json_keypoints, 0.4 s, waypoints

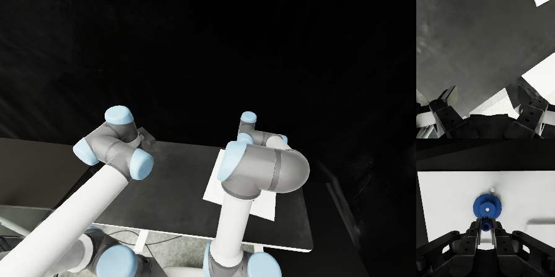R 607 -237 100, 0 0 -100, -27 -96 0, 13. L 335 247 307, 3 0 -100, -68 -74 -2, 85. Camera -127 -43 964, 70 1 -71, 3 -100 3
{"right": {"points": [607.0, -237.1, 220.5, 611.9, -221.3, 100.4, 602.9, -253.5, 100.5]}, "left": {"points": [332.3, 246.1, 426.6, 300.0, 207.9, 305.6, 371.0, 285.2, 307.7]}}

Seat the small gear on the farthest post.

{"right": {"points": [650.4, -264.1, 178.5, 653.0, -254.2, 58.5, 647.7, -273.6, 58.4]}, "left": {"points": [332.3, 246.1, 426.5, 300.0, 207.9, 305.5, 370.9, 285.2, 307.6]}}
